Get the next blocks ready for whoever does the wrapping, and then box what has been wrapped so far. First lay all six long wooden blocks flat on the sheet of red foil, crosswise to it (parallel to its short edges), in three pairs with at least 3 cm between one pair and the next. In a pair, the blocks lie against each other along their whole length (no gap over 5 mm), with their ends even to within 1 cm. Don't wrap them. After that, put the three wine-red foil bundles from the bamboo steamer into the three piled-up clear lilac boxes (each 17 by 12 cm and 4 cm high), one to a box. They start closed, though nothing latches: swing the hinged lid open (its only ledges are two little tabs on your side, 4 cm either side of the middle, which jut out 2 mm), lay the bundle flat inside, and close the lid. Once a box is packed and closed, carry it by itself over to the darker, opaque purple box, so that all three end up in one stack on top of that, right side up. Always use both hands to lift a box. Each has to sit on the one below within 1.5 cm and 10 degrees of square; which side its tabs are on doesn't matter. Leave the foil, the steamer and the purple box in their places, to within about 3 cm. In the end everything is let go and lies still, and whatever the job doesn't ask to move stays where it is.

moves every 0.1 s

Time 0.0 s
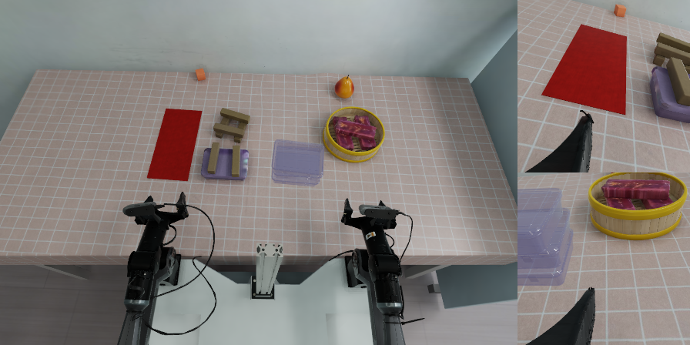C563 R581721335503541591600504495100 L431717338503536593598480505100

L505501510483501496500
L507502513478500495500
L513501524463500492500
L518500532463497489500
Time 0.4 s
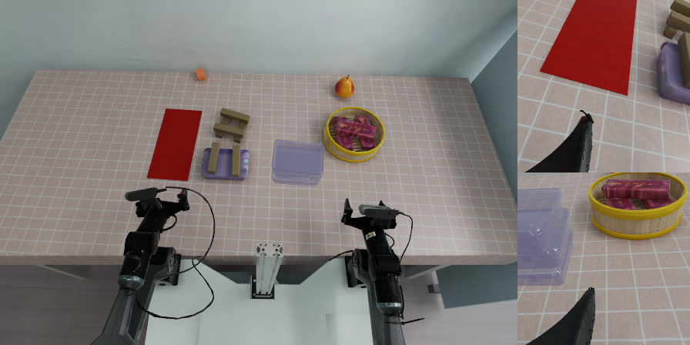C563 R581721335503541591600504495100 L433718342505562578597478512100

L522502537463495487500
L522504540469491488500
L523505541472490490500
L527505545475486490500
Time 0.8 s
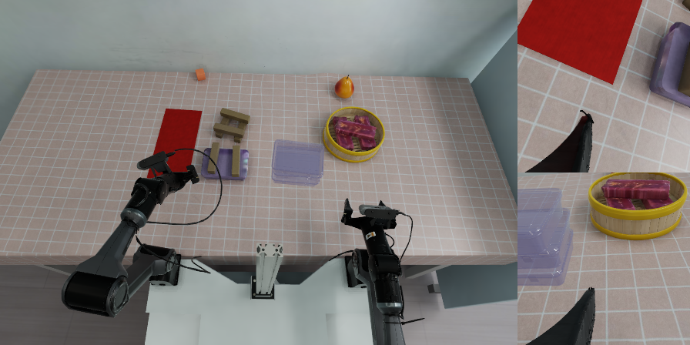C563 R581721335503541591600504495100 L440719356507585552592475529100

L528505548476483490500
L530506553478479490500
L532506557480477490500
L535505560483474491500
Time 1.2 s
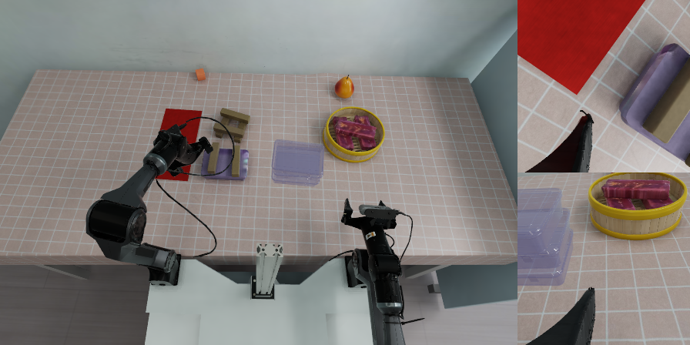C563 R581721335503541591600504495100 L449721375506595532580477555100

L536505561485472491500
L538505562488472491500
L538505561490473492500
L539505562494474492500
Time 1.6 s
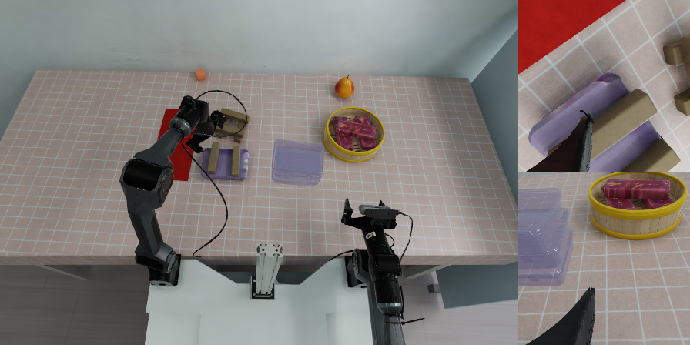C563 R581721335503541591600504495100 L461723398506597523558478579100

L539505562497475492500
L535503564501477490500
L531500565504478490500
L521499541503485493500
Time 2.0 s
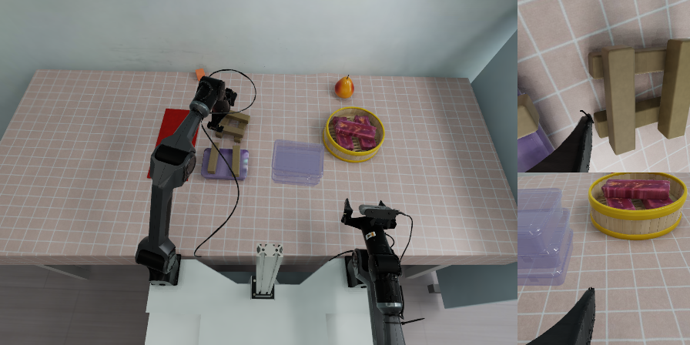C563 R581721335503541591600504495100 L471725421509596528533471590100

L512499516501492496500
L506500499499497498500
L505498497
L505498498
L505498498
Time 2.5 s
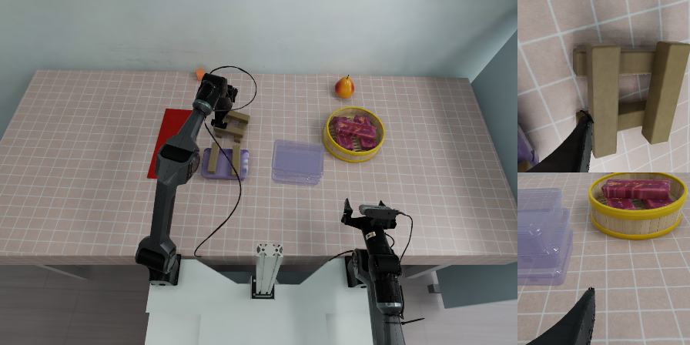C563 R581721335503541591600504495100 L472725423509596528528471591100

L505498498
L504498498
L502498499
hold
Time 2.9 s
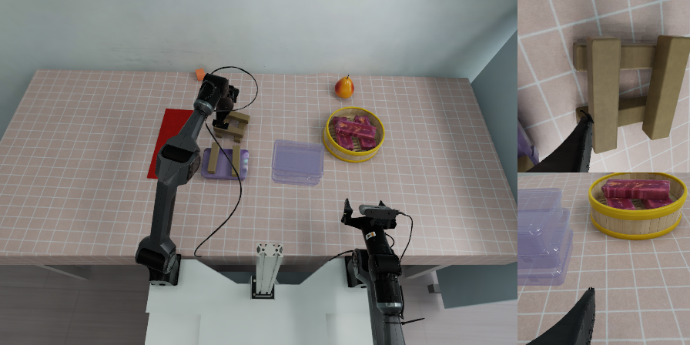C563 R581721335503541591600504495100 L473725423510596528528471591100

hold
hold
L499510501498500501500
L499521502497500502500
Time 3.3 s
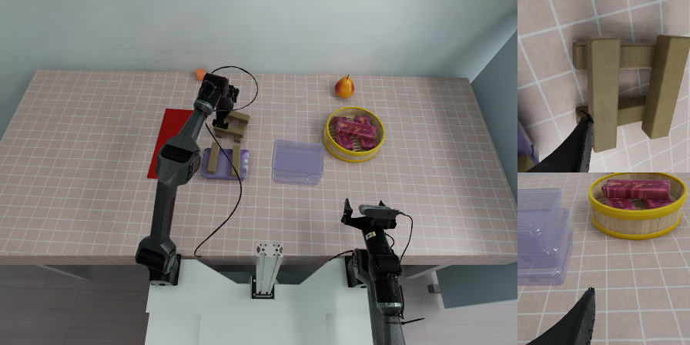C563 R581721335503541591600504495100 L473726423510596527528471592100

L500531502495499503500
L500539502494499503500
L501531505496499502500
L501521508
